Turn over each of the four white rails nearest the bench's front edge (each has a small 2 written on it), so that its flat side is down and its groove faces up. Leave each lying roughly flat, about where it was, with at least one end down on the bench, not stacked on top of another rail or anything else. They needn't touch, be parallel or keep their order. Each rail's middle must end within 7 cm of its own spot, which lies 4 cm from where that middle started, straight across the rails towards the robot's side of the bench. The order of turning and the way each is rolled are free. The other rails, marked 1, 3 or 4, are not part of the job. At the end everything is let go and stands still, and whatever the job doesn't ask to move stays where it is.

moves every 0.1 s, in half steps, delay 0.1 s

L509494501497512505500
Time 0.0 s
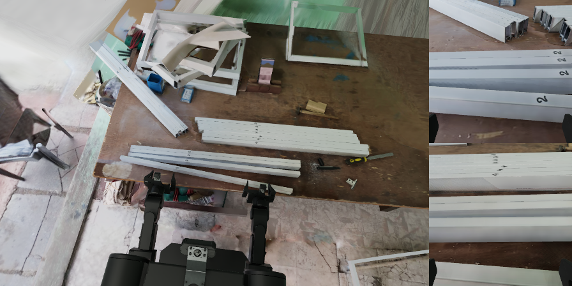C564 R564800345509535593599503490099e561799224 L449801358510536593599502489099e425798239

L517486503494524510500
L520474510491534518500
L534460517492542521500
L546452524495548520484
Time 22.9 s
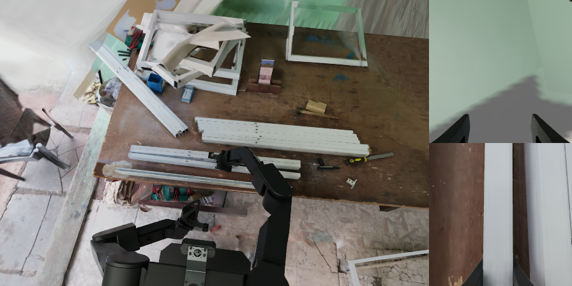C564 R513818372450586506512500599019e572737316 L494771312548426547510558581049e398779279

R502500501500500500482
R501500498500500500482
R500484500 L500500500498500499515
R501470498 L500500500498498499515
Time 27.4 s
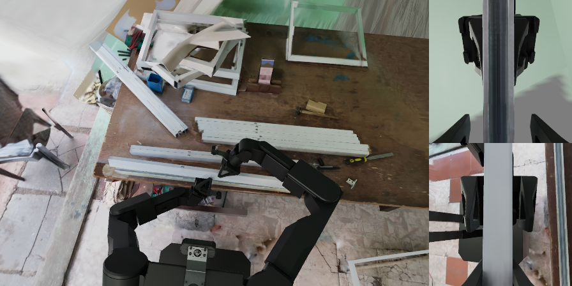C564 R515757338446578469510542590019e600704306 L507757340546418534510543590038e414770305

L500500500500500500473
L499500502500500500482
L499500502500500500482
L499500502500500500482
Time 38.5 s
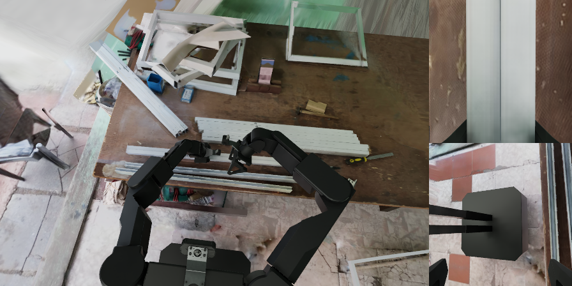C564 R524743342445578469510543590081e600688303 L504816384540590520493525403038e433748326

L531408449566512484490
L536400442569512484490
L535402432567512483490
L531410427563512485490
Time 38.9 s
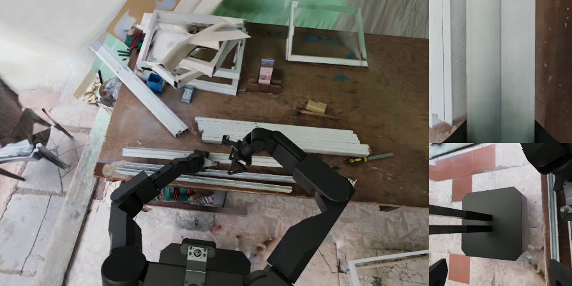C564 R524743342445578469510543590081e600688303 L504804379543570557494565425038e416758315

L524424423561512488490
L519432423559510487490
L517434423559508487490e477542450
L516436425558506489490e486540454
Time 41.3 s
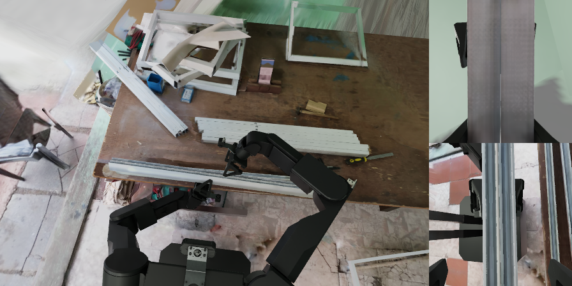C564 R520748341444578471511541590081e599690304 L507759339548420536509545589038e414775300

R480540476 L506482501
R481538477e500532507 L501498494
R488528481e502530504 L501500494
R487518483 L501500494
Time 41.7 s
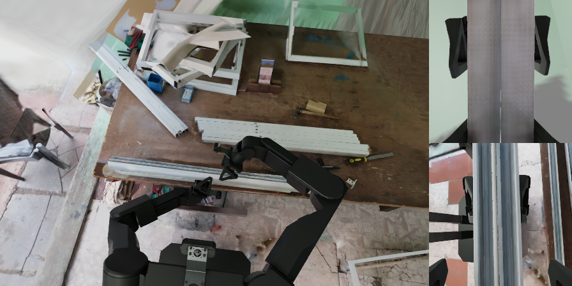C564 R516754339445578471512542590081e598694306 L507756340547419534510543590038e414773302

R495510490 L500500496
R496506491
R498506492
R498506492
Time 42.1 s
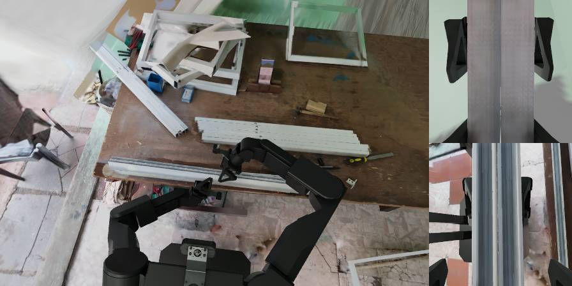C564 R516755338445578470511542590081e598695306 L508757339547418534510543590038e414773302

R498506492
R498506492
R499506494
hold
hold
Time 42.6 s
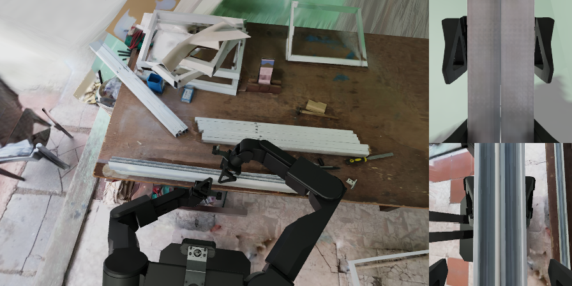C564 R515756337445578469510543590081e598696306 L508757339547418534510543590038e414773302

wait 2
R499506497
R500510496
R500506496500500500460
R501502498500500500460
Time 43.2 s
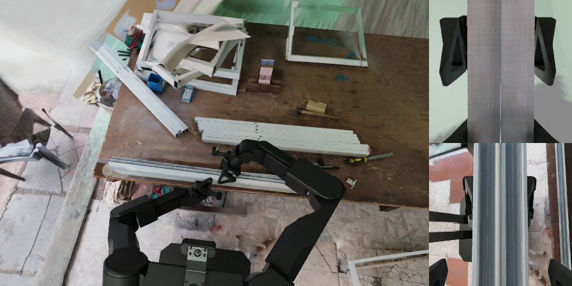C564 R515757337445578469510542590074e598697306 L508757339547418534510543590038e414773302

R503500502500500500460
R503500502500500500460
R502498501500500500463
R502498501500500500463
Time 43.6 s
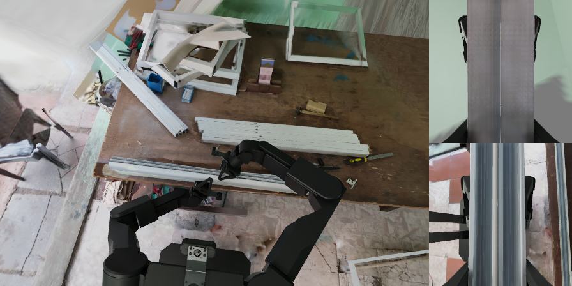C564 R515757337445578470511542590038e598697306 L508756339547418534511543589038e414773302

R502498501500500500463
R502494501 L499504502
R502490501 L499510502
R502492501 L499510502501498503531
R500494500 L498508503499498502531
R500492500 L499508502501500503528
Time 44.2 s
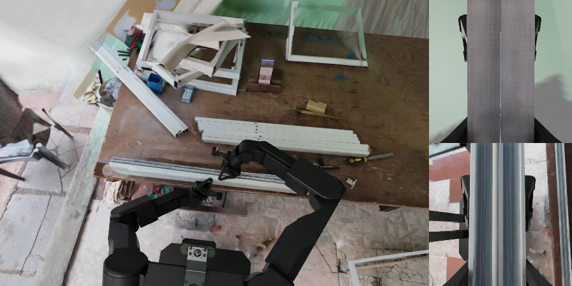C564 R516758337446579469511543590038e598697306 L508756339546418534511543589051e415773302

R498488503 L500508500501500503508
R496488502 L498510503
R496488502 L498510503
R498490503 L498510503
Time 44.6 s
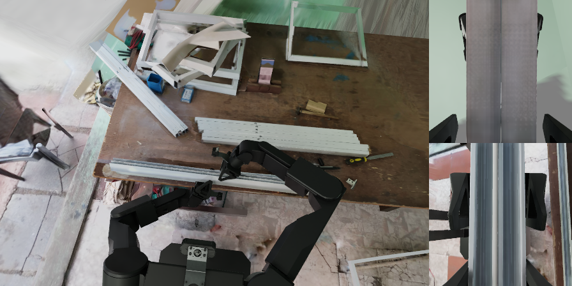C564 R516758336446578469511543590038e598697306 L508756339546418534511543589068e415773302

R499490502 L489526495
R499494502 L479542489
R502496527507500500490 L466568486e482504487
R504496554513500498490 L454592479494498506500e477510476
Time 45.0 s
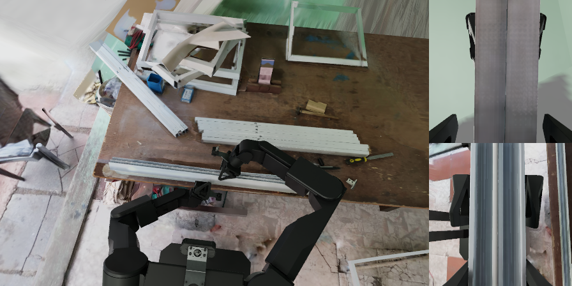C564 R515757337446578469511543590038e598696306 L507757338545416531513541591068e415773302

R508510597524502496490 L457586471494498510500
R506524619528504496490e459536531 L461566469493498507500
R501558620528506496490e456560534 L471540470497500505500
R501586613530506497490 L480524476
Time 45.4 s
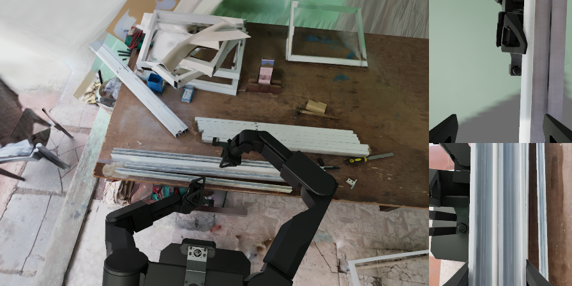C564 R516758354448584483508524597038e593700310 L498769333545417533511541590068e410775298

R499612589526506495490 L489516484
R495618572527506498490 L494512487
R494622552524502499490 L497510489
R491630537520502498490 L497510489
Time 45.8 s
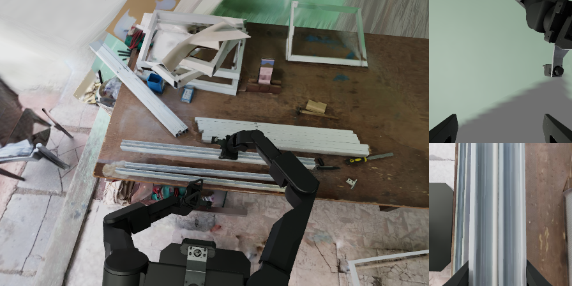C564 R516780371450586504509500600038e585714315 L496770332545417533510541590068e408775296

R489622521513502498490e470584503 L497510489
R491608511506502499490e468574502 L497512489
R492586509 L498510492
R496572510 L499506494
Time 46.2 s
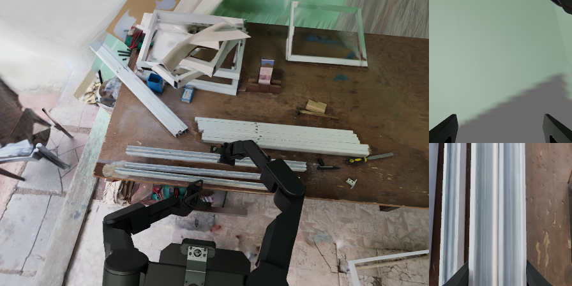C564 R515802375450586512509491599038e580728315 L496771331546418533510542590068e408775296

R500560507
R504560500
R505552496
R502542497
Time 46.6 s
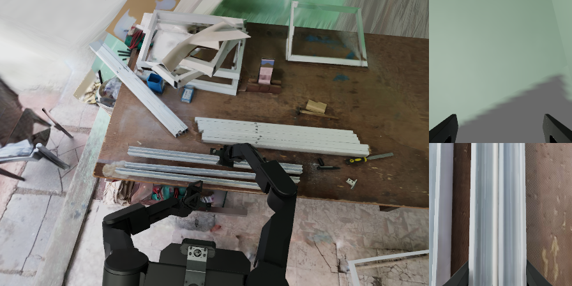C564 R515812377449585513510491599038e574732316 L496772331546418534510542590068e408775296

R501532498
R498528496
R497526493
R497526493
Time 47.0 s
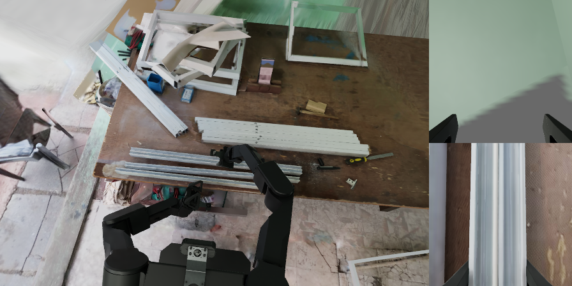C564 R515815377450586513510491599038e572734317 L496772330546418534510543590068e408775296

R497522493
R497518493
R499516494
R499516494
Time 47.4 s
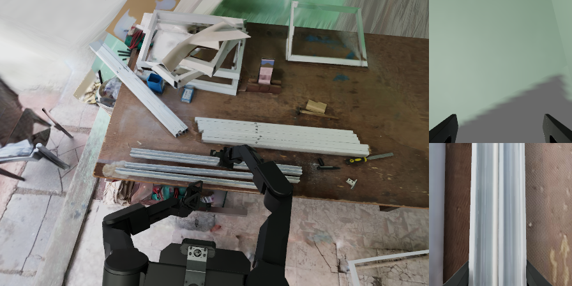C564 R515816377450586513511491599038e571734317 L496772330546418534510543590068e408775296

R497514493
R497512493
R500512493
R500510493
R498506496
R500506496
R500506496
R500506496
R502506497
R501504498500500500520
R500500500500500500520
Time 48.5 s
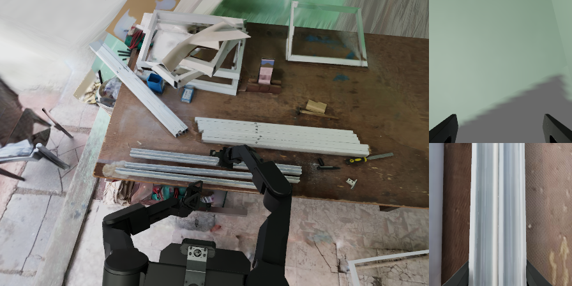C564 R515817378450586513510490599038e571734317 L496772330546418534510543590068e408775296

R503500499500500500518
R504500500
R512486500
R515472498
